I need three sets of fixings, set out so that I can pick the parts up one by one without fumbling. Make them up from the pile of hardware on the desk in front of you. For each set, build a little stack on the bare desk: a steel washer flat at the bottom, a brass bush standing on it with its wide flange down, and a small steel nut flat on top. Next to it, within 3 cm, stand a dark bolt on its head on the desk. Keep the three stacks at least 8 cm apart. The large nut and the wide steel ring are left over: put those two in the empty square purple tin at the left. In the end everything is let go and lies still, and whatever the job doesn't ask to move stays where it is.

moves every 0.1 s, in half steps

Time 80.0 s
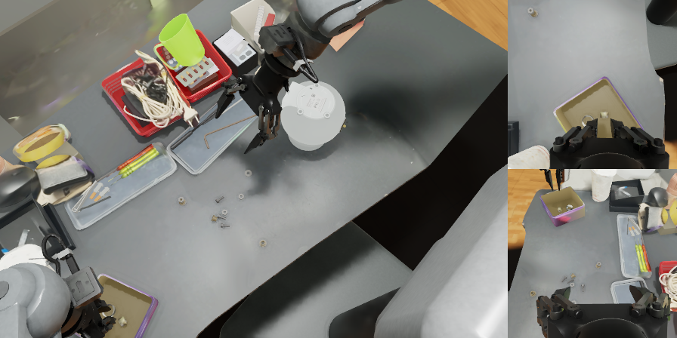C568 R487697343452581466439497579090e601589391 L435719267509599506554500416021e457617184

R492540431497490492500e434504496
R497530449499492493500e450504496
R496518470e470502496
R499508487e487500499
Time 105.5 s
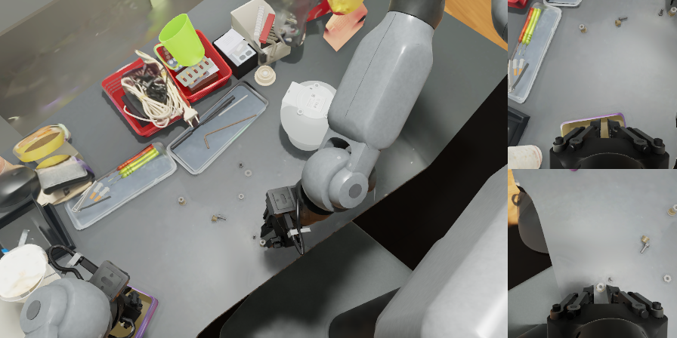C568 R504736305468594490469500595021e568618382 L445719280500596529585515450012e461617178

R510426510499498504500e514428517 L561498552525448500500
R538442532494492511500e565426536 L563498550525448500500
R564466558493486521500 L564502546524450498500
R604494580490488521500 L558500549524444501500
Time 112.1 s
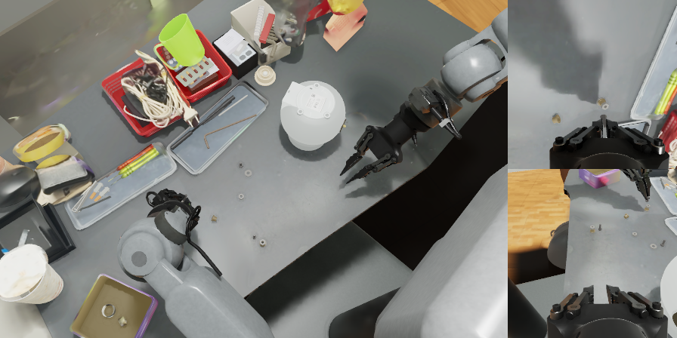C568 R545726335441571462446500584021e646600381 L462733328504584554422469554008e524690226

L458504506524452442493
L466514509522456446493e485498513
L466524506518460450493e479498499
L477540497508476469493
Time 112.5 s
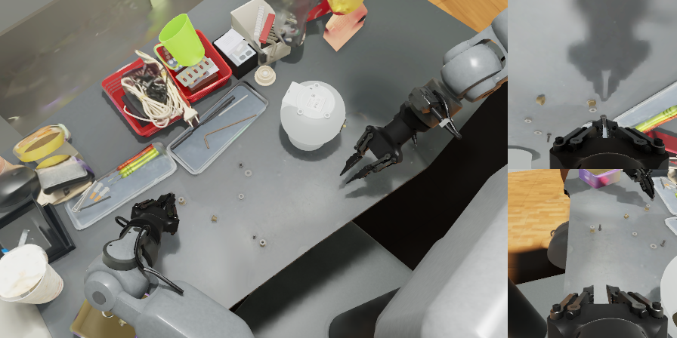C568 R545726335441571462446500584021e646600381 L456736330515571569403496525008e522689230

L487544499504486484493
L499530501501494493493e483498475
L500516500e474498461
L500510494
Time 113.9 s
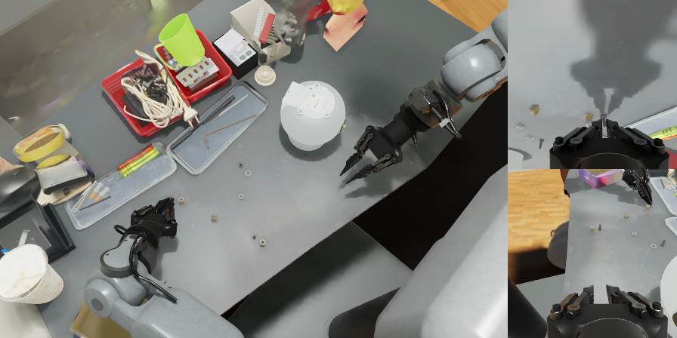C568 R545726335441571462446500584021e646600381 L455741330515570570402500521009e519689226

L500496500501500501509e477496469
L500492500e473494462
L503494494
L504488501
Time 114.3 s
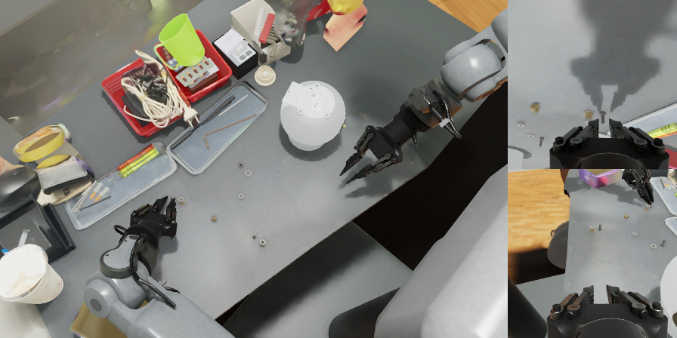C568 R545726335441571462446500584021e646600381 L455739330515570570402500521017e515688221

L501480501
L500472500e483496483
L504478499496510510500e476492473
L510492493490518521500
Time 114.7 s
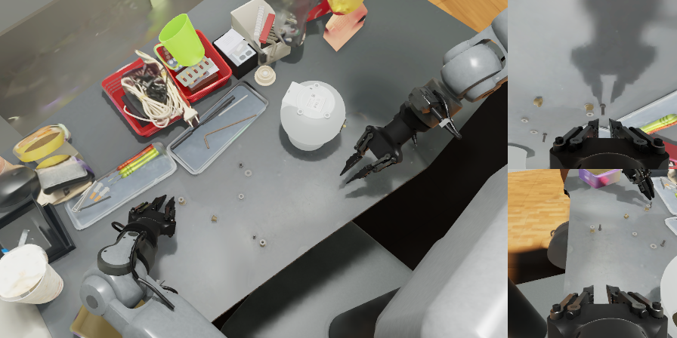C568 R545726335441571462446500584021e646600381 L455736329515571569403498523017e513687218

L524496493483530537500
L531496488478540551500
L538494490475548557500e450478454
L541494490474550558500e443474458
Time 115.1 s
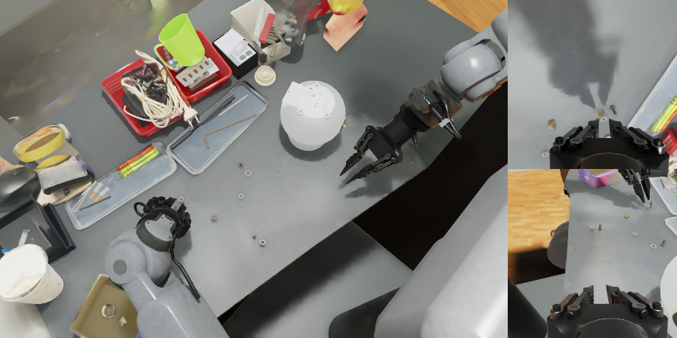C568 R545726335441571462446500584021e646600381 L460736326502586551421470553017e505684210

L538494490472550560500
L541494493474550558500
L541494493474550558500
L541494490474550558500
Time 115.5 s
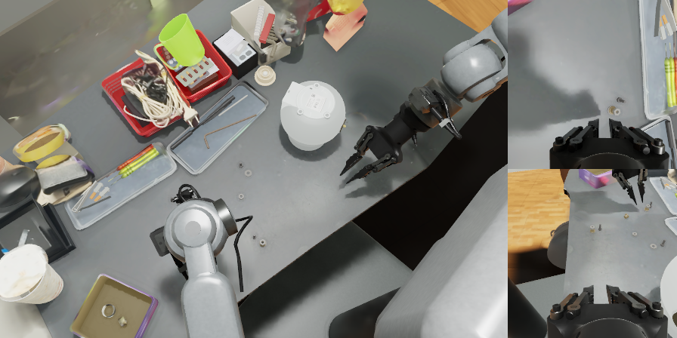C568 R545726335441571462446500584021e646600381 L466736322478591536461458582017e497680206

L542494491474550558500
L542496491472550557500
L545496491472550557500
L541498490474548558500
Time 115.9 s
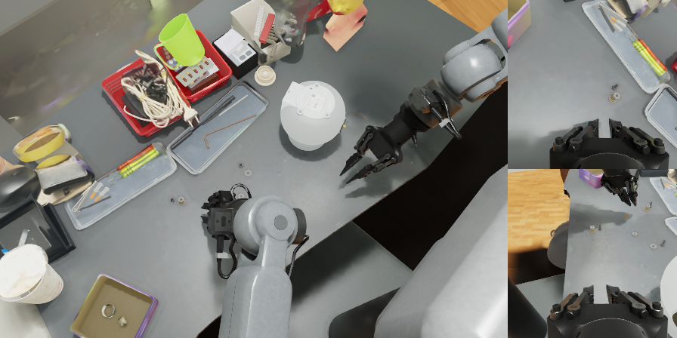C568 R545726335441571462446500584021e646600381 L472735320451582530509470595017e492678208

L542506488474548555500
L541510487472548554500
L531516488478536543500e530514496
L525522491483526531500e544520490
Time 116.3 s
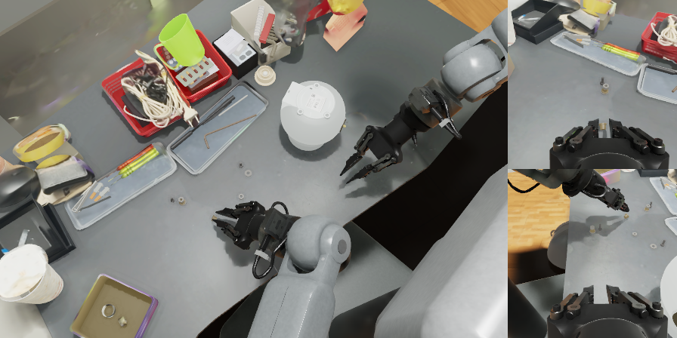C568 R545726335441571462446500584021e646600381 L478736318433566535543496590017e493678208

L516520493492512514500
L506512497496504504500
Le518508496
Le518508496
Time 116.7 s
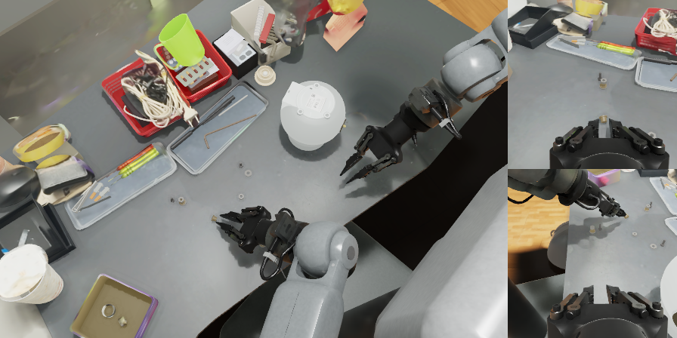C568 R545726335441571462446500584021e646600381 L480738317432564536547500588017e497680207

hold
hold
hold
hold
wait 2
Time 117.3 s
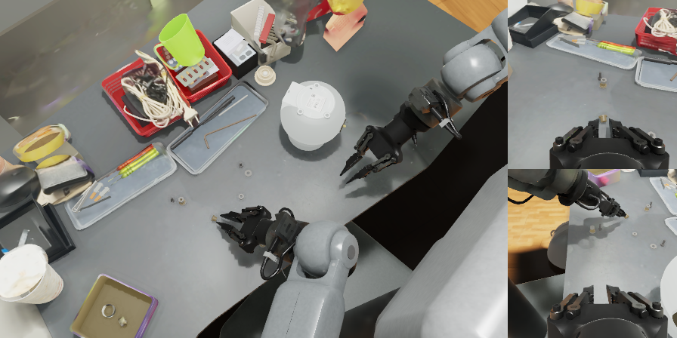C568 R545726335441571462446500584021e646600381 L480738317432564535546500589017e498680207

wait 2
L499502501
L494504503
L490510504
L489514506e532512493
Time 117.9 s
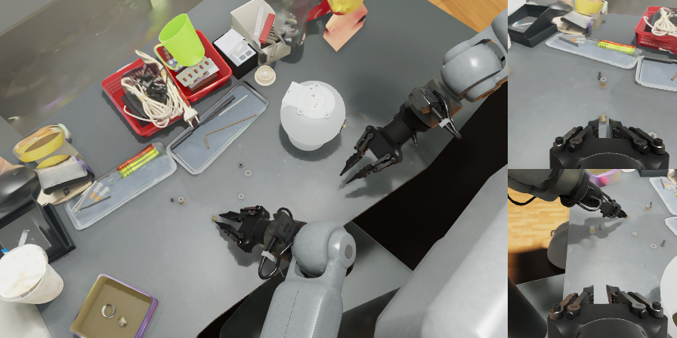C568 R545726335441571462446500584021e646600381 L479739318432564536547500588017e499681207

L490514504e540514491
L496520499
L494512500
L496506501
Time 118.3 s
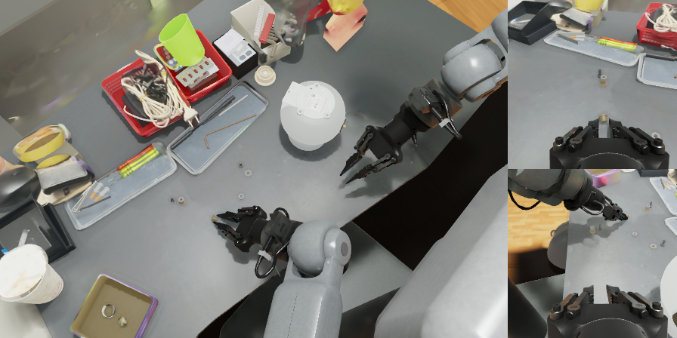C568 R545726335441571462446500584021e646600381 L478742318432564535546500589017e503682206

L496502501e521506496
L496500501e521506496
hold
hold
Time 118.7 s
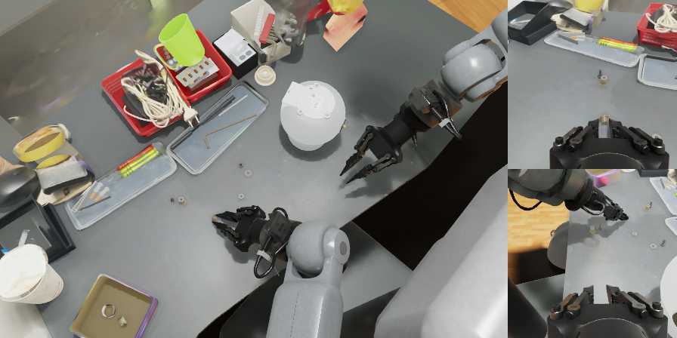C568 R545726335441571462446500584021e646600381 L477742319432564535546500589017e506683205

hold
hold
L500500500500500500489
L500500500500500500489
L500500500500500500492
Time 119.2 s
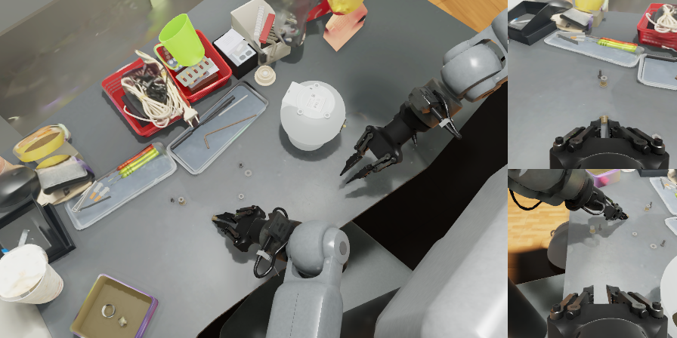C568 R545726335441571462446500584021e646600381 L477742319432564535546500589012e505683205

L500500500500500500495
L500500500500500500495
L500500500500500500495
L500490500
L500480500
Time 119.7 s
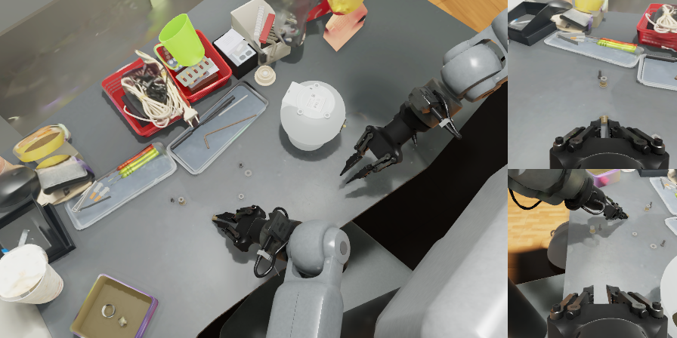C568 R545726335441571462446500584021e646600381 L477742319432564535546500589012e505683205

L503460503503496494490
L501446504506492489490e542512494
L507456518515480470490e571520505
L517480523525466452490
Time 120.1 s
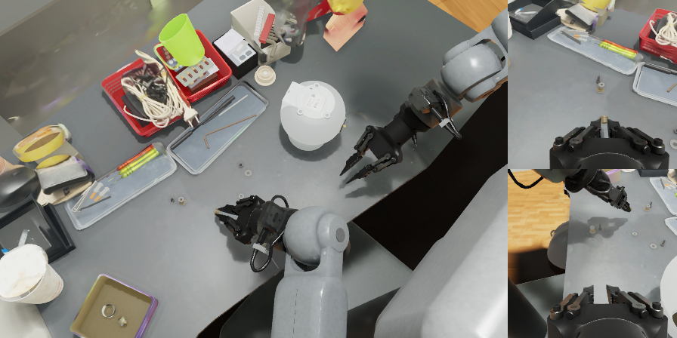C568 R545726335441571462446500584021e646600381 L480735321440573534536487592012e514686206

L513488527529460445490
L514494528529458439490
L513494530529456439490e560514536
L512496528529454439490e548510534
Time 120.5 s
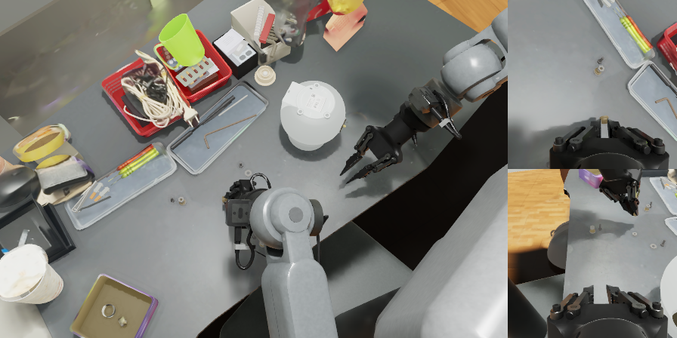C568 R545726335441571462446500584021e646600381 L485734327466587536496460591012e525689213

L516498527529456439490
L510500527529456439490
L514500528528456438490e524502515
L513502527528456438490e514500508
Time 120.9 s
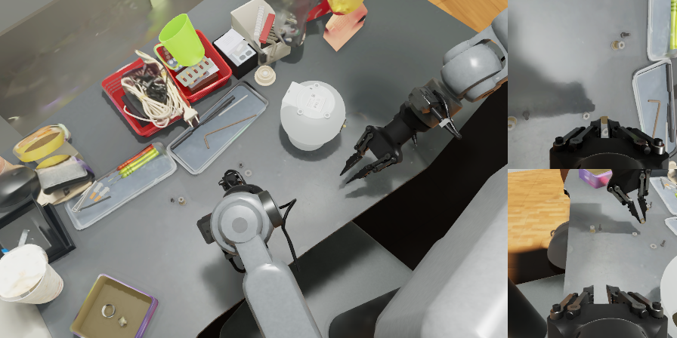C568 R545726335441571462446500584021e646600381 L490733334494587550448455573012e533690218

L509502525526458439490
L513504524526458439490
L516504527528456438490e542498508
L517506525526456436490e538496501
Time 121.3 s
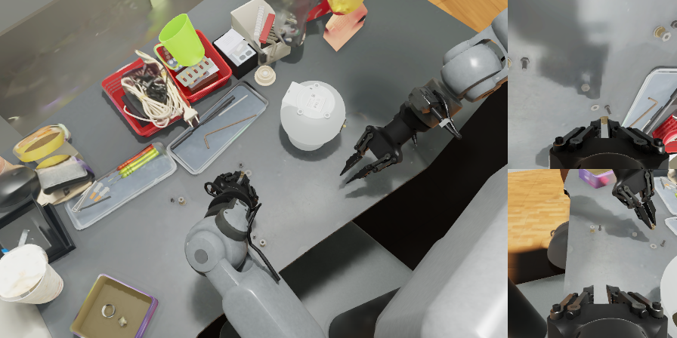C568 R545726335441571462446500584021e646600381 L493732341511574566417471547012e540690220

L511518520522462443490
L513526521522464446490
L510538510514476466490e501498479
L507546499504490484490e484500476
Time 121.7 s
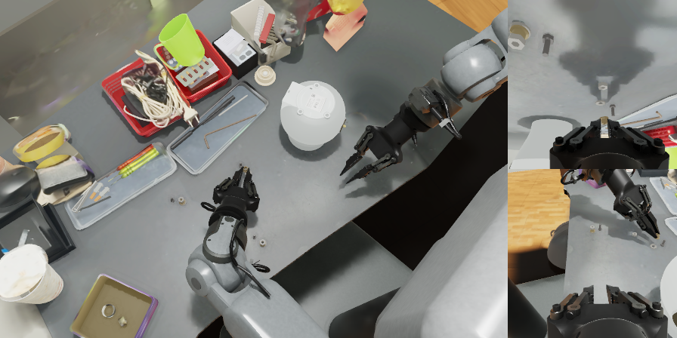C568 R545726335441571462446500584021e646600381 L495737345517557581402499522012e545689219

L506530497
L503516500
L499504501e479500485
Le479500485
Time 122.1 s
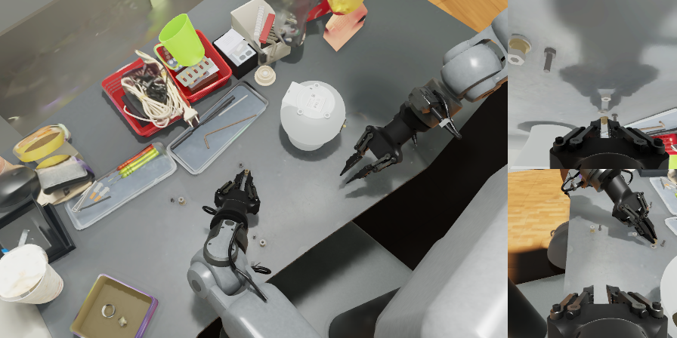C568 R545726335441571462446500584021e646600381 L496740345517556581402500521012e542689217

hold
hold
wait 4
L501502501
L501502504
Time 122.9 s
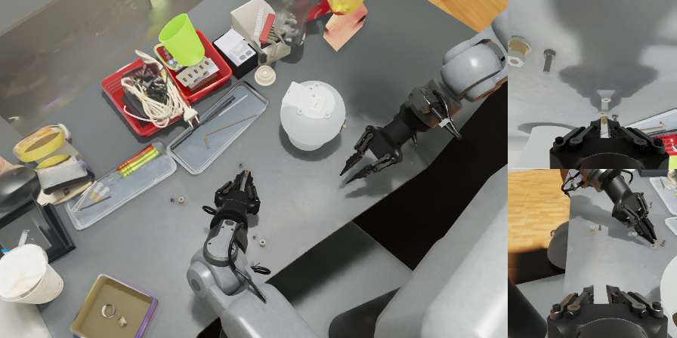C568 R545726335441571462446500584021e646600381 L496740345518556581402500521012e541689216

L503506506
L501508504e482500487
L503508503e479500485
L501508499
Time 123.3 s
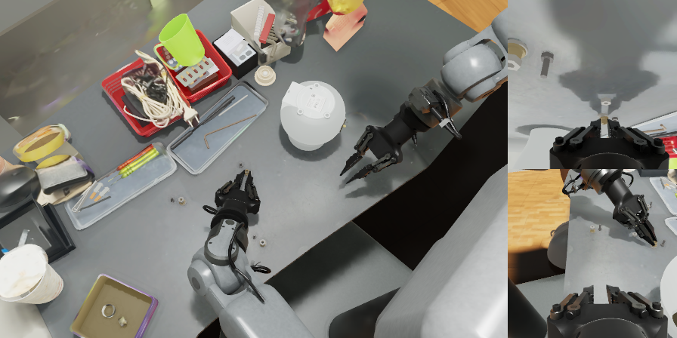C568 R545726335441571462446500584021e646600381 L496741346518556581402500521012e538689214

L503504500
hold
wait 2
L500500500500500500514
L500500500500500500511
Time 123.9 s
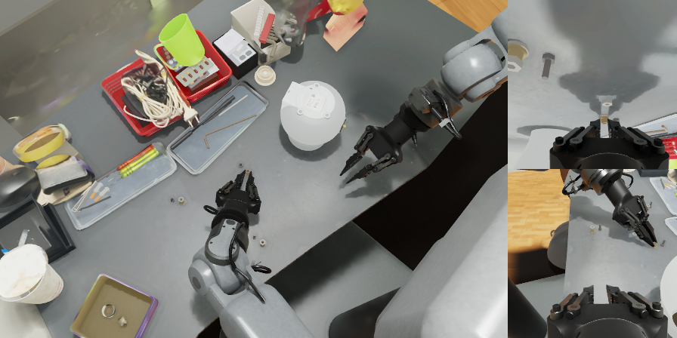C568 R545726335441571462446500584021e646600381 L496741346518556581402500521017e538689214

L500496500500500500508
L500492500
L500488500
L500486500
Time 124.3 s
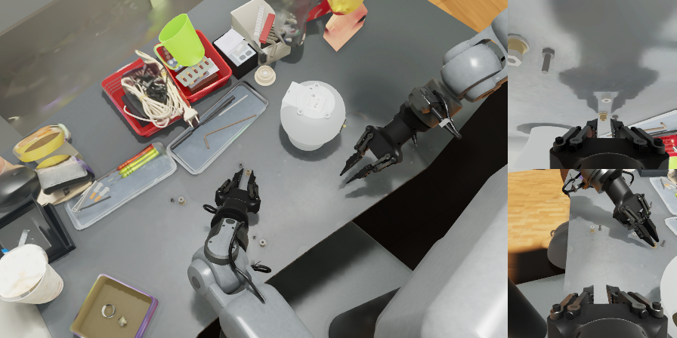C568 R545726335441571462446500584021e646600381 L496740346518556581402500521021e538689214

L501476499497504503500
L501468496497508506500
L499472493494526523500
L497486489486540537500
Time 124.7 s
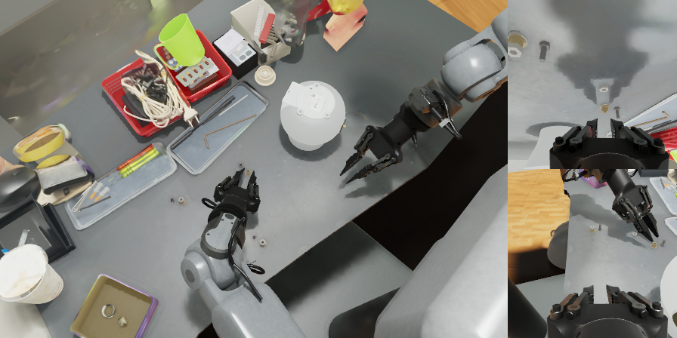C568 R545726335441571462446500584021e646600381 L496736344521563575406491534021e531689212

L494490486482552547500
L499492487482560550500e373482498
L496496484482560552500e376476506
L497498483481560554500
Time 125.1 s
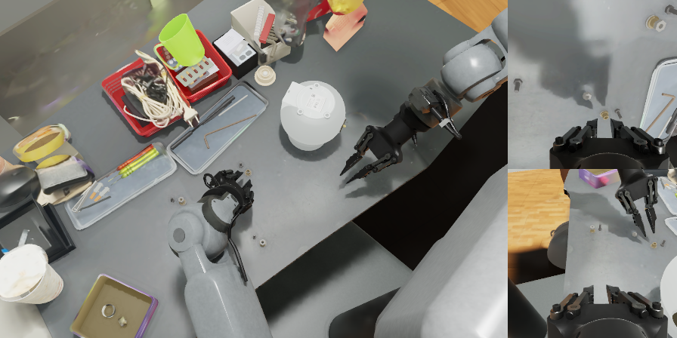C568 R545726335441571462446500584021e646600381 L495736340522580555436469570021e507685213

L501496484479562552500
L500494486481562551500
L497494486482560552500
L497496483481560554500e421462540
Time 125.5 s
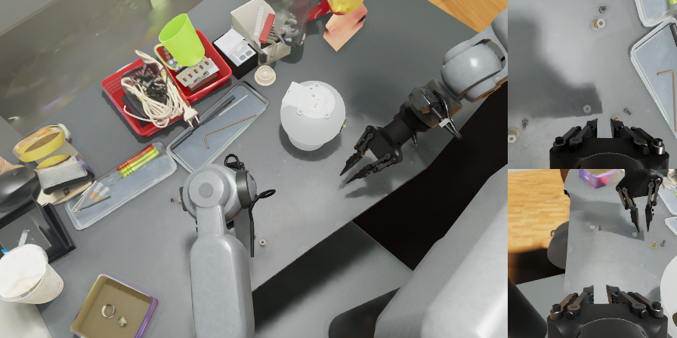C568 R545726335441571462446500584021e646600381 L494736336508593535486467593021e491679220

L500496483481562551500e425458544
L497496483479562552500
L498504484481560551500
L504510487481560548500
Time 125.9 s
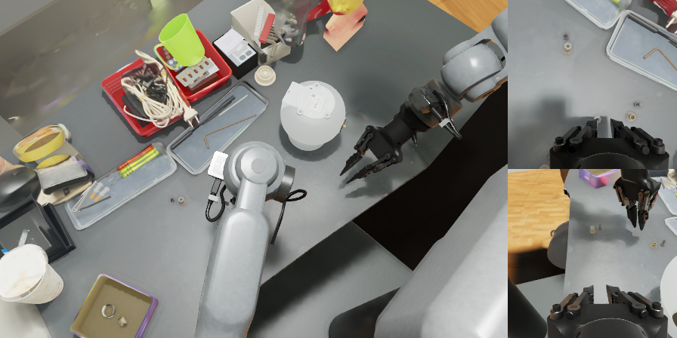C568 R545726335441571462446500584021e646600381 L492737332484596522537486592021e481673228

L504520487485546538500e468472538
L506524491489534528500e471474533
L497518494493518516500
L500510497497506506500
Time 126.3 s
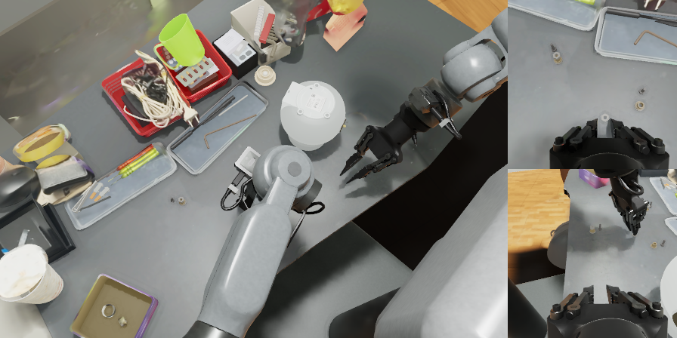C568 R545726335441571462446500584021e646600381 L492741330472594519556500583021e476669233

L501502504
L504500504e492490509
L503498503e490490507
hold
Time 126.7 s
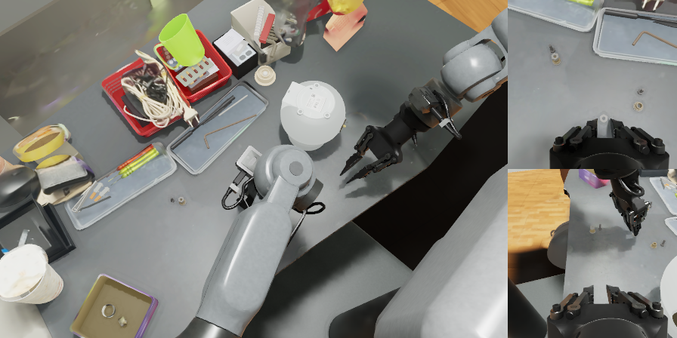C568 R545726335441571462446500584021e646600381 L492741330472594519556500583021e475668234

hold
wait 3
L497504503500500500494
L493508504500500500494
L494510503500500500495
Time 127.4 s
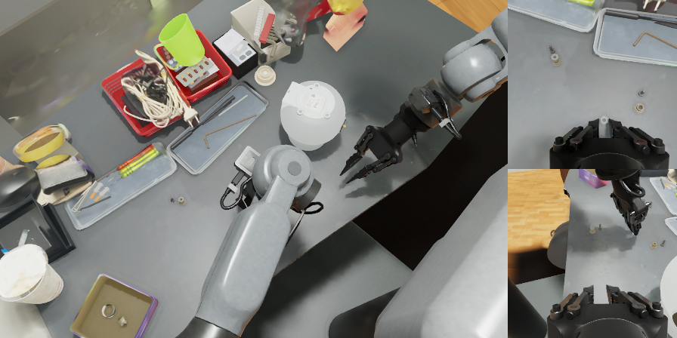C568 R545726335441571462446500584021e646600381 L492742331472594520556500583017e475668234

L497510503e482482513
L499508501e476476516
L492504500
L496504499
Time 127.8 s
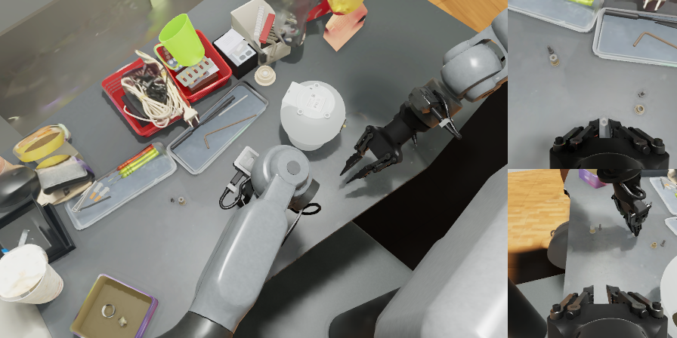C568 R545726335441571462446500584021e646600381 L491743331472594520556500583016e472665236

hold
hold
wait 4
L500500500500500500490
L500500500500500500490
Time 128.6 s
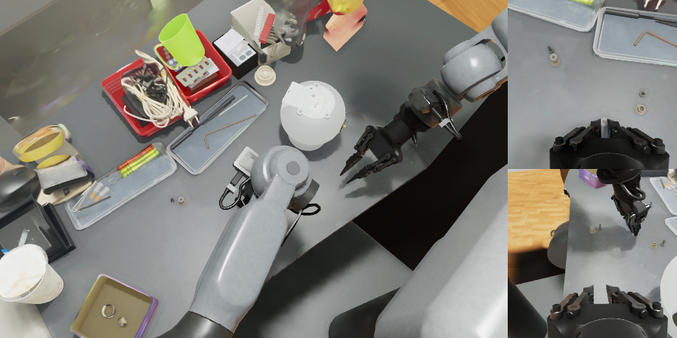C568 R545726335441571462446500584021e646600381 L491743331472594520556500583011e472665236

L500500500500500500494
hold
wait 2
L500492500
L500484500
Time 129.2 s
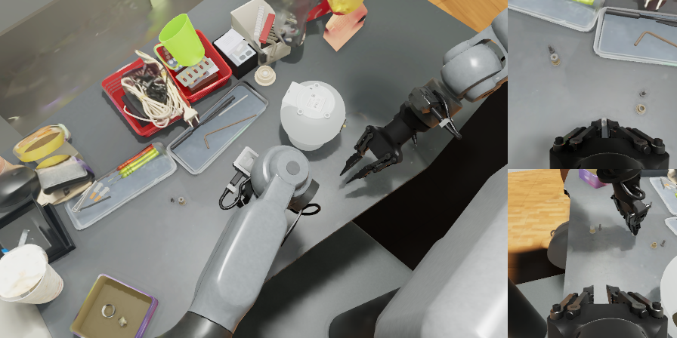C568 R545726335441571462446500584021e646600381 L491743331472594519556500583010e472665236

L503468506500504500490
L504456513500508500490e472468520
L510464532500526500490e468458530
L514478545501542501490
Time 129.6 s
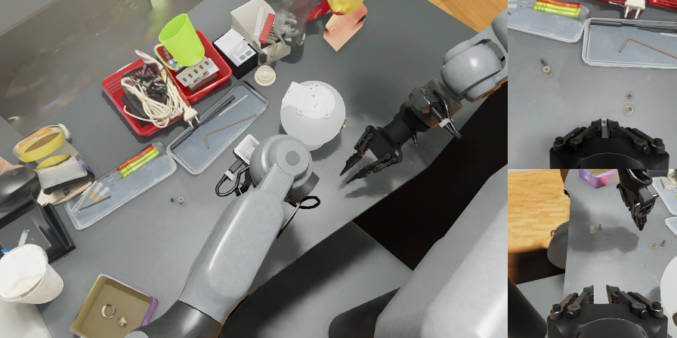C568 R545726335441571462446500584021e646600381 L493736335475594523567500574010e467659240

L522498547501544501490
L523506548500544500490
L514514531500530500490e485470533
L503514517501514501490e485470527
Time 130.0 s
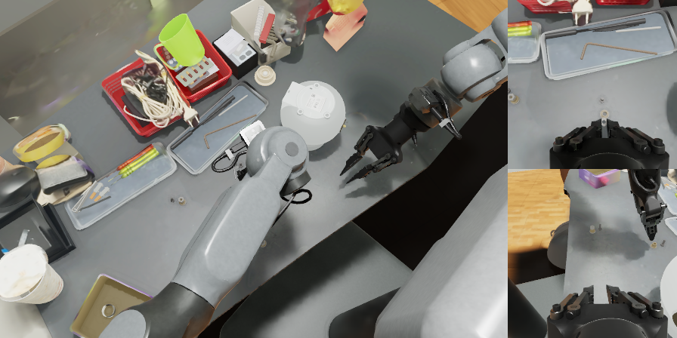C568 R545726335441571462446500584021e646600381 L496737343482594529583499555010e465654245

L501512504499506501490
L503506503
L504502504
Le494490509
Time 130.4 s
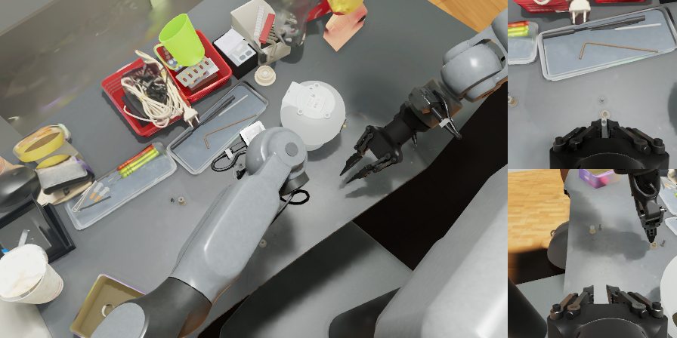C568 R545726335441571462446500584021e646600381 L496739343482594528584500554010e464653246

L504498501e496490507
L501498501
L504498501
L503498503
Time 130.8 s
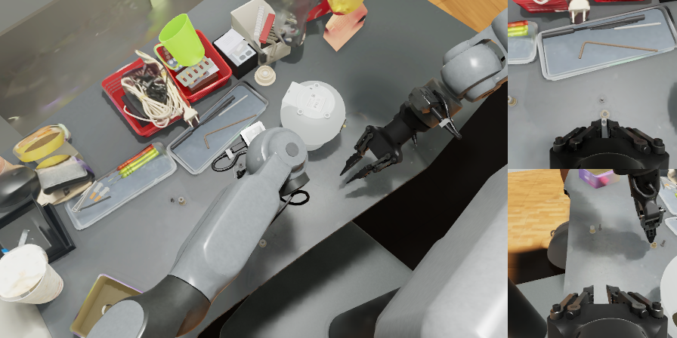C568 R545726335441571462446500584021e646600381 L496739343482594528584500554010e463652247

hold
hold
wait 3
L499500504
L494500509
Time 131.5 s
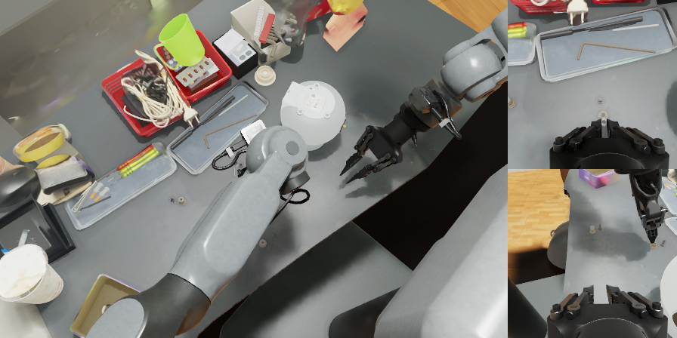C568 R545726335441571462446500584021e646600381 L497739344482594529584500554010e463651248

L490502510
L489504511e493482516
L492504509e492480517
L492506506
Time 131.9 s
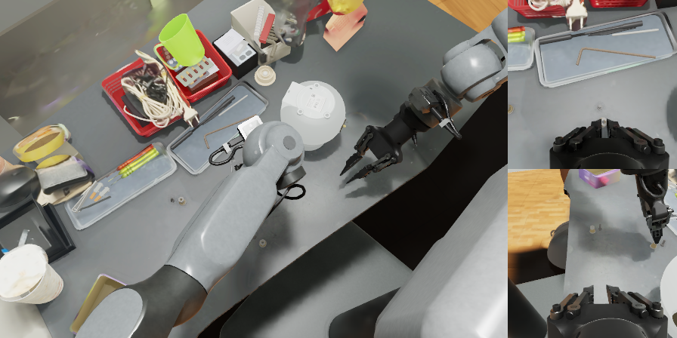C568 R545726335441571462446500584021e646600381 L496739346482594529584499554010e462649250

L496508499
L499506499
L499506499
L499504499e497492506
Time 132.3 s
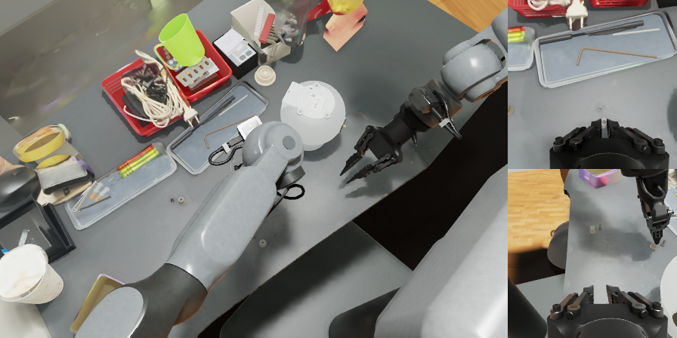C568 R545726335441571462446500584021e646600381 L495740346482594529584500554010e462649250

L500504497e496492504
hold
hold
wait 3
L497500500500500500540
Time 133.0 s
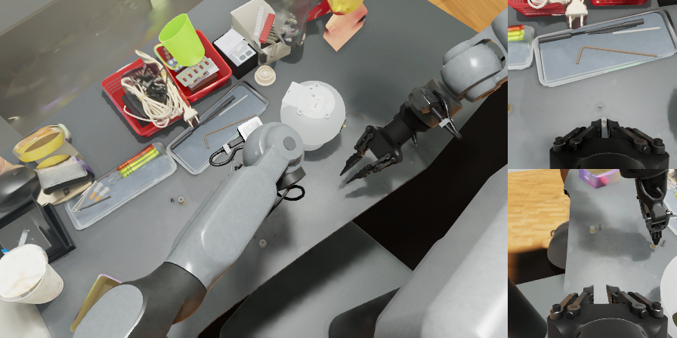C568 R545726335441571462446500584021e646600381 L495740346482594529584500554013e462648251

L497500500500500500540
L499496499500500500540
L499494499500500500540
L500480500500500500540
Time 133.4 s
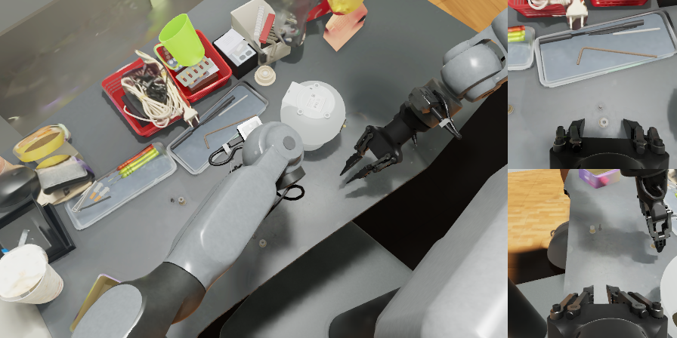C568 R545726335441571462446500584021e646600381 L495740346482594529584500554060e462648251

L500468500500500500529e489478506
L497438497501500501513e479464496
L491418489503502503500
L486432458510510504500
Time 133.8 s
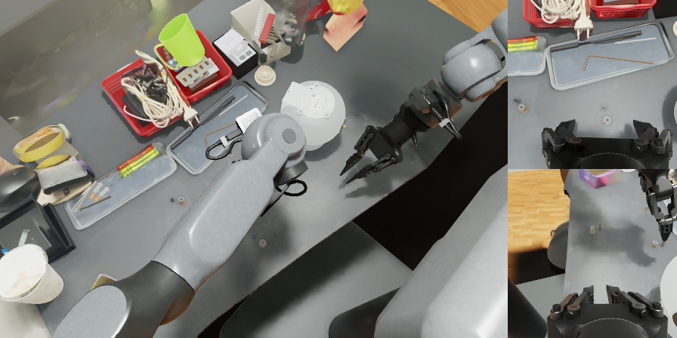C568 R545726335441571462446500584021e646600381 L494727343481593530585500553088e457641247

L477452429513516507500
L474482396511520506500
L475490391514522506500
L469500380514520506500
